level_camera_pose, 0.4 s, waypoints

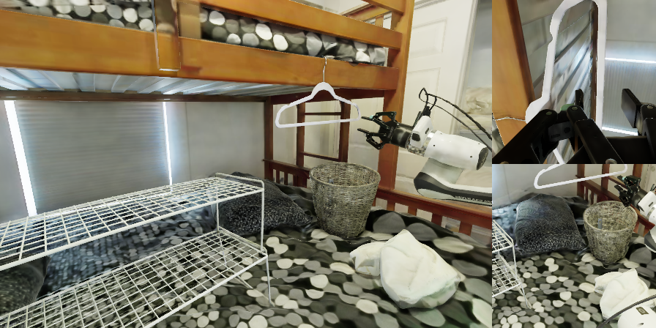R 434 54 904, -65 -26 71, -16 96 21, 43. Camera 545, 0 21 98, 100 2 0
R608513476435474571484596521043

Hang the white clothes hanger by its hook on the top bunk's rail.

R613511462434472570482596521042
